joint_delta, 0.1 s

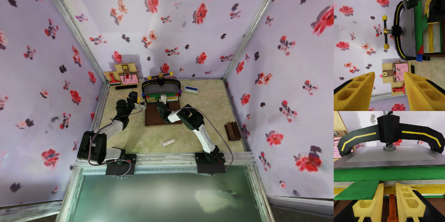R joints 46 134 72 46 41 11, 469 25 74, 97 7 -22, 6 -100 -1, 22. L joints -12 76 31 38 9 91, 392 192 226, 92 -36 -12, -12 4 -99, 55. Camera -167 -2 963, 50 -1 -86, -2 -100 0

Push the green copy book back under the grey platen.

R518487447531519502499 L500500500500500500502
